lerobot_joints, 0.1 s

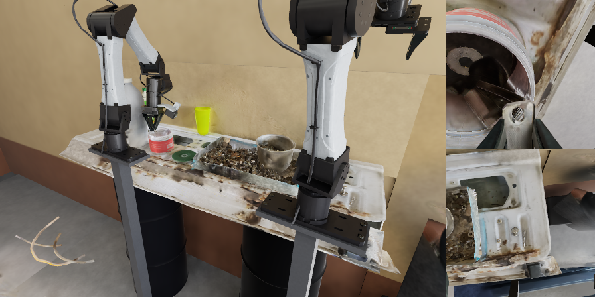R joints -14 76 98 -84 -6 -11, 270 -358 411, 49 -1 -87, -2 -100 0, 98. L joints 16 97 52 -53 -3 82, 223 383 111, -15 1 -99, -90 -41 13, 19. Camera -448 -387 440, 77 50 -40, 54 -84 0
{"right_j1.pos": -13.5, "right_j2.pos": 75.9, "right_j3.pos": 98.4, "right_j4.pos": -84.0, "right_j5.pos": -5.8, "right_j6.pos": -10.7, "right_grip.pos": 100, "left_j1.pos": 16.2, "left_j2.pos": 96.9, "left_j3.pos": 52.1, "left_j4.pos": -53.2, "left_j5.pos": -2.8, "left_j6.pos": 81.6, "left_grip.pos": 20}

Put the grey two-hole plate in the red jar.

{"right_j1.pos": -13.5, "right_j2.pos": 75.9, "right_j3.pos": 98.4, "right_j4.pos": -84.0, "right_j5.pos": -5.8, "right_j6.pos": -10.7, "right_grip.pos": 100, "left_j1.pos": 16.0, "left_j2.pos": 95.1, "left_j3.pos": 55.2, "left_j4.pos": -50.4, "left_j5.pos": -0.7, "left_j6.pos": 81.6, "left_grip.pos": 12}
